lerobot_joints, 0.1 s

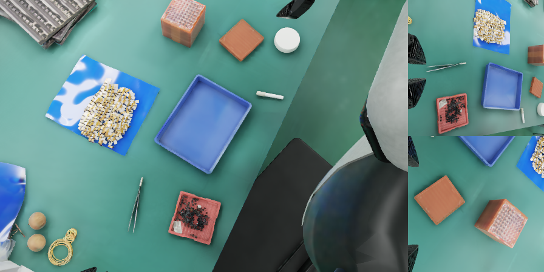R joints -4 -44 5 -128 13 71 71, 415 -278 160, 32 38 -87, 77 -63 1, 92. L joints 38 33 49 -123 4 16 -91, 259 384 211, 30 -63 -72, -92 -40 -3, 17. Camera 165 212 956, 17 -18 -97, -73 -69 0
{"right_j1.pos": -3.7, "right_j2.pos": -43.8, "right_j3.pos": 4.8, "right_j4.pos": -128.3, "right_j5.pos": 13.4, "right_j6.pos": 70.5, "right_j7.pos": 71.0, "right_grip.pos": 100, "left_j1.pos": 38.0, "left_j2.pos": 33.2, "left_j3.pos": 49.0, "left_j4.pos": -123.5, "left_j5.pos": 4.4, "left_j6.pos": 16.1, "left_j7.pos": -90.8, "left_grip.pos": 18}

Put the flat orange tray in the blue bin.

{"right_j1.pos": -25.0, "right_j2.pos": -48.1, "right_j3.pos": 32.8, "right_j4.pos": -114.2, "right_j5.pos": 18.1, "right_j6.pos": 62.8, "right_j7.pos": 76.8, "right_grip.pos": 100, "left_j1.pos": 39.1, "left_j2.pos": 46.7, "left_j3.pos": 40.6, "left_j4.pos": -117.9, "left_j5.pos": 6.1, "left_j6.pos": 3.8, "left_j7.pos": -91.2, "left_grip.pos": 14}
